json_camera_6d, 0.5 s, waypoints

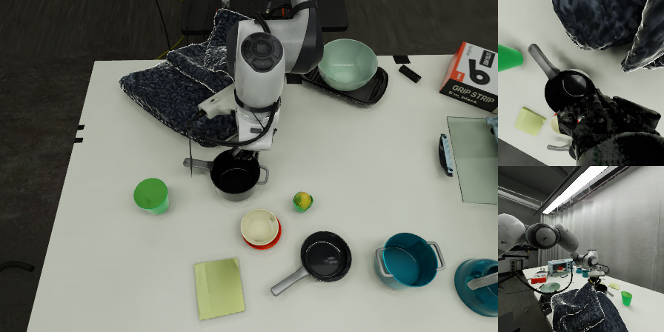R 8 -20 852, -4 49 87, 75 -56 35, 6. Camera 821, -1 -45 -89
{"arm": {"position": [0.008, -0.020, 0.852], "rotation": [-0.659, -0.670, 0.342, 0.751, -0.560, 0.349], "gripper": 0.006}}

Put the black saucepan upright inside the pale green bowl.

{"arm": {"position": [0.026, -0.094, 0.751], "rotation": [-0.658, -0.670, 0.343, 0.752, -0.559, 0.350], "gripper": 0.000}}
